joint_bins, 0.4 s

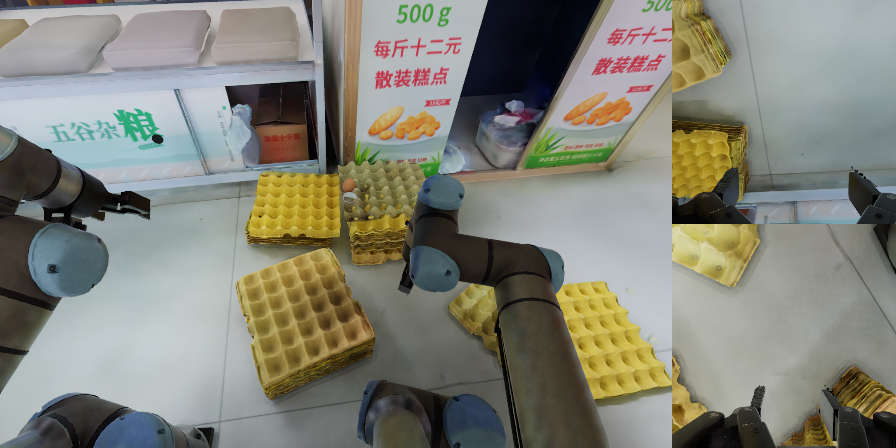R joints 74 -120 128 -102 -88 -75, 315 -248 225, 5 2 -100, -87 50 -3, 48. L joints 72 -126 112 -104 -83 -15, 379 360 428, 47 -1 -88, 0 100 -1, 87. Camera -110 -49 920, 67 -3 -74, -5 -100 0

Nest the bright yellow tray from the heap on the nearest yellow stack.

48 124 134 128 135 57 140 128 128 128 128 128 128 254
